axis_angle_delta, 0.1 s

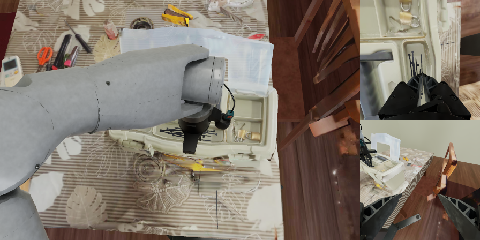R 256 -395 266, 77 31 -56, 39 -92 3, 78. L 361 31 160, -10 2 -99, -98 15 11, 2. Camera 161 10 859, 33 7 -94, 2 -100 -6

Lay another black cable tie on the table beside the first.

left position: -0.3 0.0 -0.1; rotation: 0.22 0.98 0.00 0.5; gripper: 0.0
